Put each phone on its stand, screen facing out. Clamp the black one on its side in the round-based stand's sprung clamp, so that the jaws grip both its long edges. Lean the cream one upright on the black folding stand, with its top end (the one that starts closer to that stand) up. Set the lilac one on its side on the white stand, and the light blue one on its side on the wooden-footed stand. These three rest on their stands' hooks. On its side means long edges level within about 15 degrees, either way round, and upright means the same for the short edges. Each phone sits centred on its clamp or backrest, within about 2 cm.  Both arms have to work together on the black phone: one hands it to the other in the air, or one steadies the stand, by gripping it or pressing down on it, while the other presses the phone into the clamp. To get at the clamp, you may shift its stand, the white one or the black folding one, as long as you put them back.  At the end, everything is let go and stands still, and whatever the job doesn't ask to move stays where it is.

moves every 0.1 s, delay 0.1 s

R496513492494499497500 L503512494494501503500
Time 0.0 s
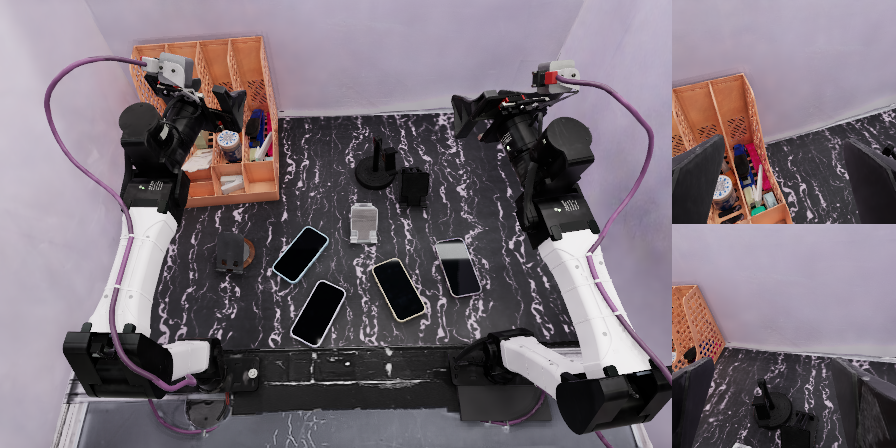C559 R558630390475484596595517528089 L444633402532486594595500468089

R492526484488498495500 L506524488488502506500
R487545472479497491500 L511544479478503512500
R484557462473496487500 L514554470472504516500
R484568457469497485500 L515561463468504519500
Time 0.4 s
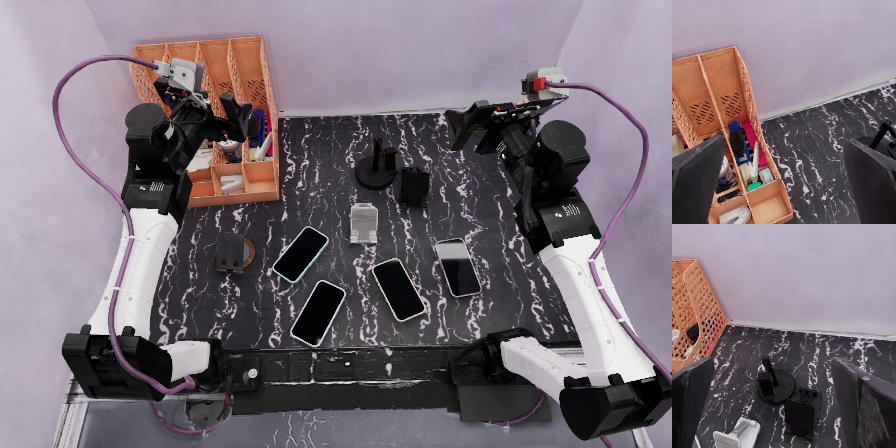C559 R555638386471497596594516529089 L447642400535501594594500465089

R486576456466498483500 L512562461466504521500
R488579456464498482500 L509563460465503522500
R491579455464499481500 L508565460464503522500
R493576454464499480500 L507570462463503522500
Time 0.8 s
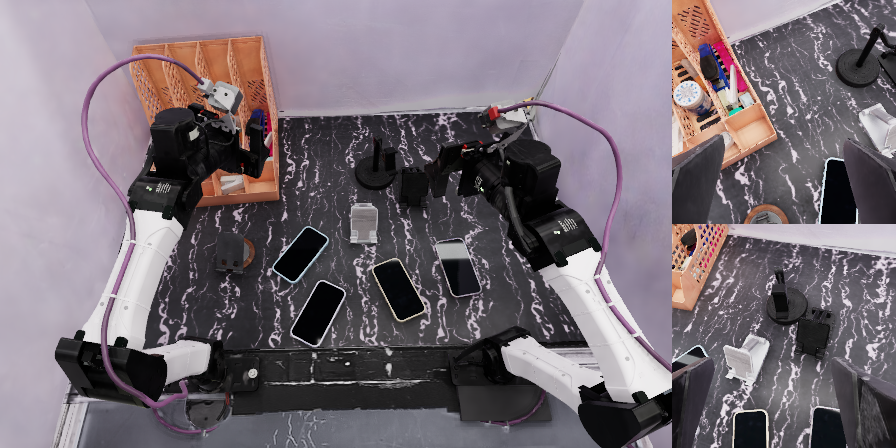C559 R547658372466531589594512532089 L454661389538537585591504458089

R493574454465499481500 L506573462462503523500
R493573454465500482500 L504571460463502523500
R493571454465501483500 L504565460464503523500
R492571453466502483500 L504562460465503522500
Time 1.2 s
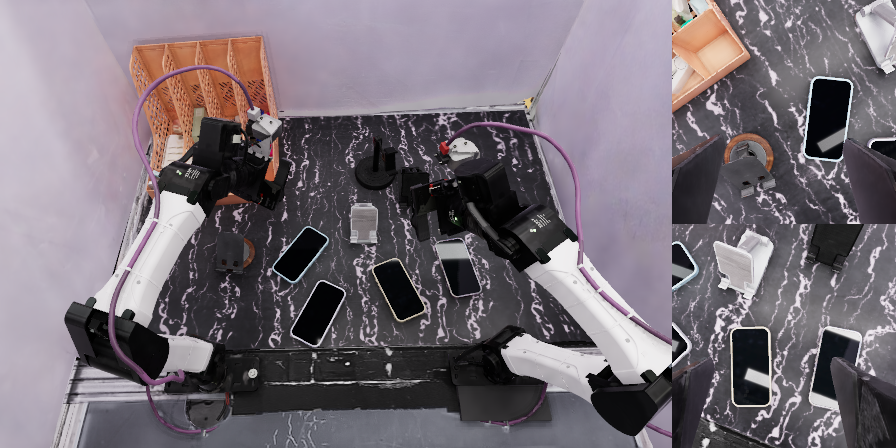C559 R542680358470565569593505536089 L459684378530574561587504451089

R492573452465502482500 L504559461466502521500
R493572452466501483500 L505559461466502521500
R494568454468501484500 L506558461466501521500
R494562459472502487500 L505554466470501518500
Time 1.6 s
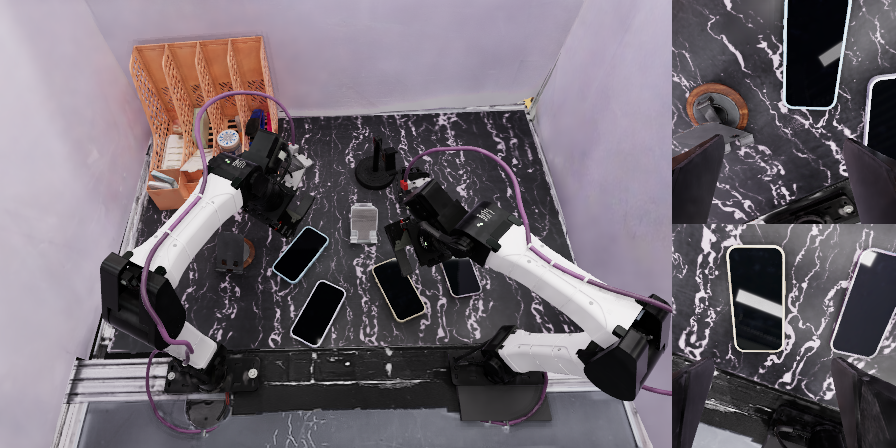C559 R537702345482589542592500538089 L463705367515595528582503443089

R492557463475501489500 L503550471475500516500
R494546474483502494500 L499538481485498510500
R495537484490502497500 L497531487491498507500
R495528493496502501500 L495525492496497504500
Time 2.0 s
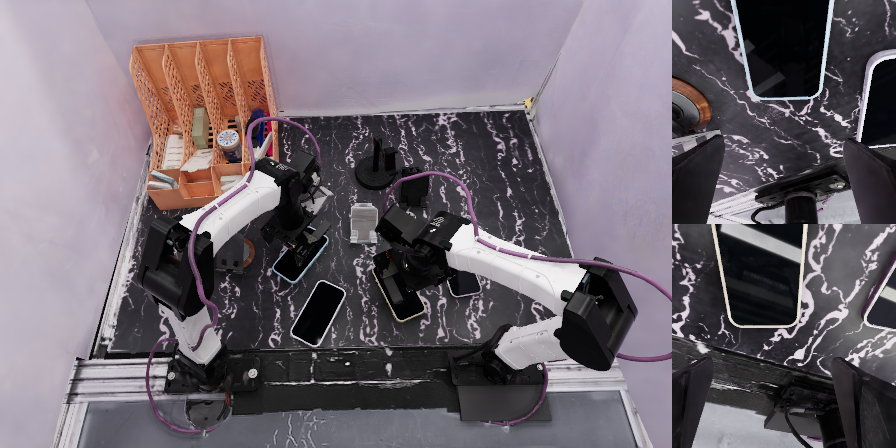C559 R537720335496598519592497539089 L465721359502600503580500440089

R493522498499502502500 L497523497498497502500
R493515500 L497516498499498502500
R494509500 L497510499
R495503499 L498505498
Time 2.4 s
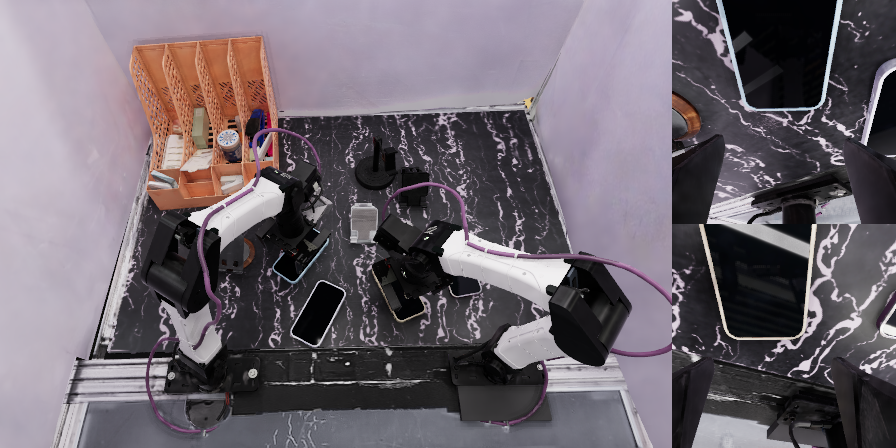C559 R537726334496598517592497538089 L465727358501600502580500441089

R497502498 L497503497
R498502497 L496503496498498502500
R499502496 L495503496498498503500
R499502496 L495503495498498503500
